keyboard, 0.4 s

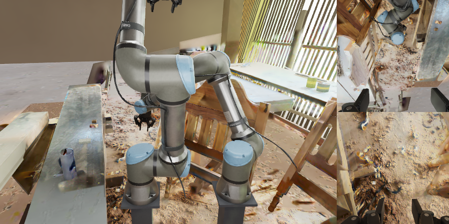R -159 648 1395, -12 97 21, 99 13 -4, 44. L -28 -47 1145, -20 78 59, -96 -4 -27, 88. Camera 1151, 0 36 93, 100 0 0

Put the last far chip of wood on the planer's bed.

R> a13 f13 w4 L> x1
